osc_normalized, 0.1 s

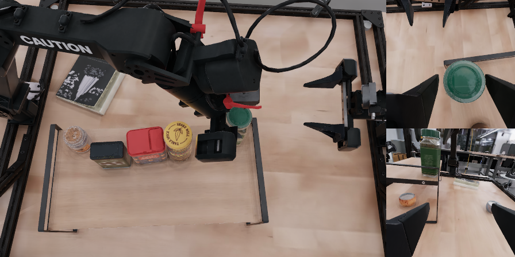R 6 -213 159, 2 99 -13, 99 0 12, 80. L -69 -48 243, 0 -56 -83, -100 2 -1, 60. Camera -270 23 751, 33 1 -94, 6 -100 1

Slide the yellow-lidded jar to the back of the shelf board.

[0.000, 0.000, 0.000, 0.000, 0.000, 0.000, -1.00, 0.002, -0.001, 0.004, 0.000, 0.000, 0.000, -0.56]
